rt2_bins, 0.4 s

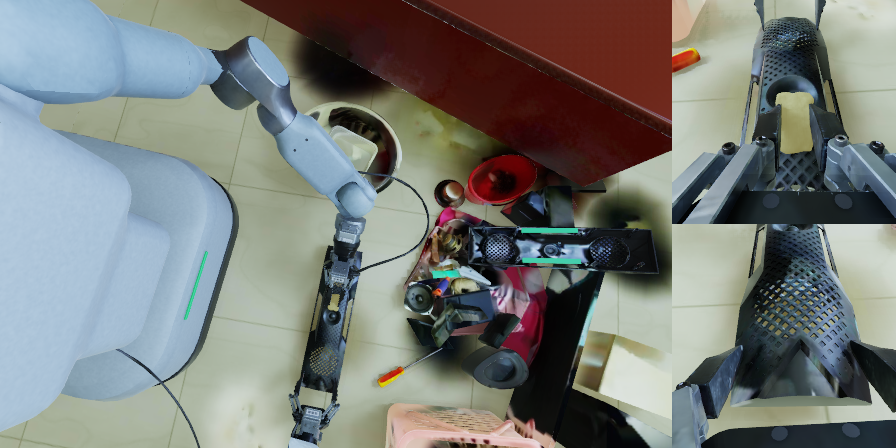R 363 -168 51, -2 80 -59, 100 5 3, 85. L 358 27 87, 3 -88 -47, -100 -2 -1, 21. Camera 357 65 1002, -5 19 -98, 97 23 0

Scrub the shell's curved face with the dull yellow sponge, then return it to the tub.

0 128 128 128 127 128 128 50 127 168 126 126 128 128 244
